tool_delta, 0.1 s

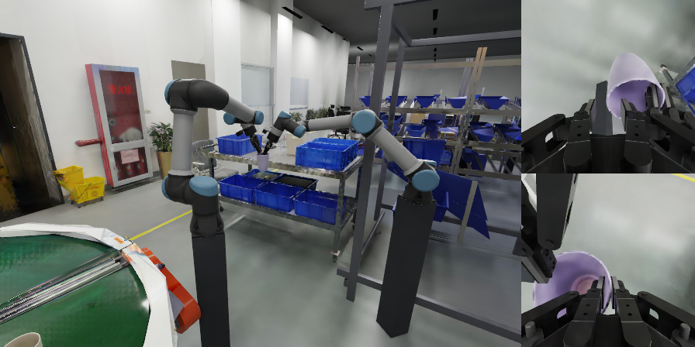R 21 378 1631, -46 89 7, 15 0 99, 8. L -10 332 1561, 42 91 -6, 14 0 99, 30. Camera 646, 0 30 95, 100 0 0

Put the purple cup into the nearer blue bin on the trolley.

R492587488495500509492 L500500500500500500501
